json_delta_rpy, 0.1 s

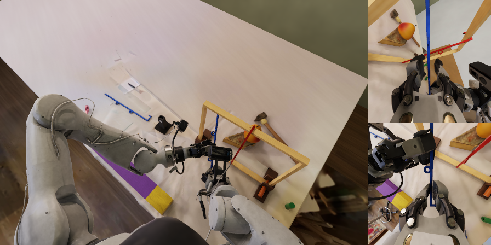R 401 82 161, 46 50 -74, 59 -79 -16, 5. L 467 133 185, 82 -57 -3, -21 -34 92, 22. Camera 177 17 868, 38 33 -86, 66 -75 0

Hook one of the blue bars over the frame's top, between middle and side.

{"right": {"grip": 0.00}, "left": {"position": {"x": 1.7, "y": -1.1, "z": -0.3}}}
